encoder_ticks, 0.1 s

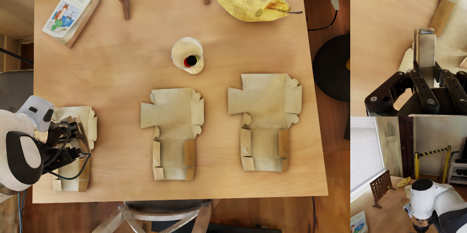R joints 37 23 -6 -122 3 145 7, 492 295 88, 0 -1 -100, -39 92 -1, 30. Camera 459 -200 848, 12 24 -96, 2 -97 -24
2467,2313,1981,660,2080,3698,2125,30

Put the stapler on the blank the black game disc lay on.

2514,2256,1974,594,2087,3710,2259,0
